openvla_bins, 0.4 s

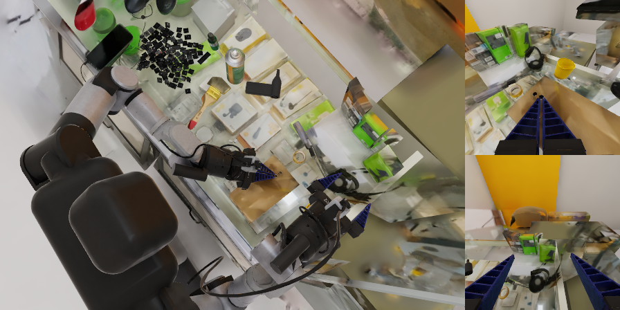R 309 91 1096, 73 -59 36, 67 73 -16, 103. L 122 62 1306, 92 23 32, -19 97 -16, 7. Camera 1379, 0 -20 -98

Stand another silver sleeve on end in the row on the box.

128 128 128 128 128 128 255 129 130 134 119 148 118 0
